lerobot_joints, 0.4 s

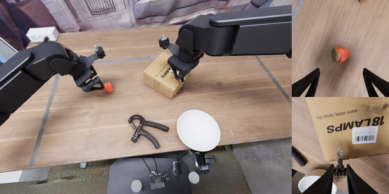R joints -81 29 102 -105 -87 -33 74, 518 -94 131, 0 -1 -100, 69 -72 1, 22. L joints 31 -46 -38 99 57 -25 -73, 525 218 88, 21 -34 -92, -85 -53 0, 76. Torso joints 20. Base. Camera 218 28 501, 49 0 -87, 1 -100 0
{"right_j1.pos": -81.4, "right_j2.pos": 29.3, "right_j3.pos": 102.3, "right_j4.pos": -104.8, "right_j5.pos": -86.9, "right_j6.pos": -32.8, "right_j7.pos": 73.9, "right_grip.pos": 22, "left_j1.pos": 30.7, "left_j2.pos": -46.4, "left_j3.pos": -38.5, "left_j4.pos": 98.7, "left_j5.pos": 56.7, "left_j6.pos": -25.1, "left_j7.pos": -72.9, "left_grip.pos": 76, "t1.pos": 20.0, "forward.pos": 0.0, "left.pos": 0.0, "turn_left.pos": 0.0}

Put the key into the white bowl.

{"right_j1.pos": -81.4, "right_j2.pos": 29.3, "right_j3.pos": 102.1, "right_j4.pos": -105.4, "right_j5.pos": -86.9, "right_j6.pos": -32.8, "right_j7.pos": 74.0, "right_grip.pos": 0, "left_j1.pos": 30.7, "left_j2.pos": -46.4, "left_j3.pos": -38.5, "left_j4.pos": 98.7, "left_j5.pos": 56.7, "left_j6.pos": -25.1, "left_j7.pos": -72.9, "left_grip.pos": 75, "t1.pos": 20.0, "forward.pos": 0.0, "left.pos": 0.0, "turn_left.pos": 0.0}
